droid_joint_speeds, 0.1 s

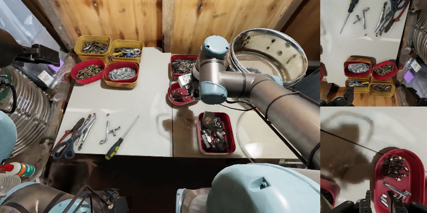R joints 84 -88 123 -130 -88 65, 470 -159 105, 8 2 -100, 95 32 9, 31. L joints 72 -126 111 -103 -82 -15, 380 307 422, 48 -1 -88, 1 100 0, 87. Camera 74 10 762, 45 -3 -89, -2 -100 2

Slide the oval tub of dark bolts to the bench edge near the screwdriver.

[0.00, 0.08, 0.08, -0.15, 0.00, 0.00, 0.66, 0.00, 0.00, 0.00, 0.00, 0.00, 0.00, 0.00]
